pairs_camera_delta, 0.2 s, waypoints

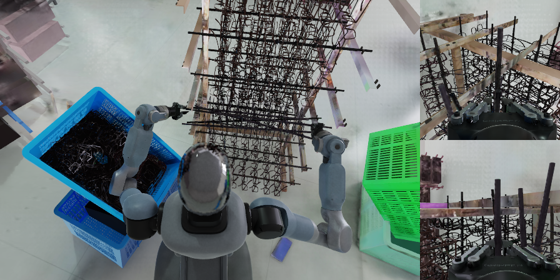R 546 -76 1161, 16 -36 92, -9 92 37, 13. L -125 -171 1234, 56 -18 81, 11 -95 -29, 17. Camera 1676, 2 -57 -82

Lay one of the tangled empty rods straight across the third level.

R: position x=+2 y=-19 z=-8 rotation rx=+8.6 ry=-1.0 rz=-0.9 grip=-13 | L: position x=-2 y=-15 z=-35 rotation rx=+9.1 ry=-0.9 rz=-1.0 grip=-17
